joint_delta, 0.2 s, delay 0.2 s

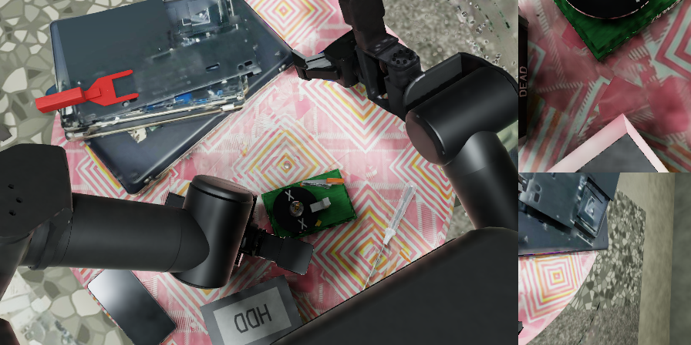R joints 10 -9 1 -122 -7 53 5, 464 -217 150, 80 14 -59, 17 -99 -1, 107. L joints -80 11 -139 -109 28 48 -19, 237 50 1, -1 -1 -100, -71 70 0, 95. Camera 153 42 910, 19 -9 -98, -44 -90 0

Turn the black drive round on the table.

L475500444474356435437489
